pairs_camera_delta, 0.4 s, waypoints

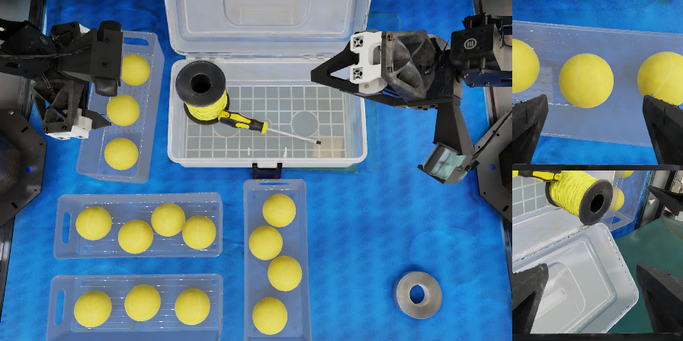R 95 -108 471, -75 -1 66, -66 -1 -75, 61. L -231 -108 602, 27 15 95, 0 99 -16, 62. Camera 678, 0 -20 -98

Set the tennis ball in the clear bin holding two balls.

R: position x=+0 y=+0 z=+0 rotation rx=-0.1 ry=+0.0 rz=+0.1 grip=+1 | L: position x=+11 y=+25 z=-125 rotation rx=+0.1 ry=+25.7 rz=-12.0 grip=+1
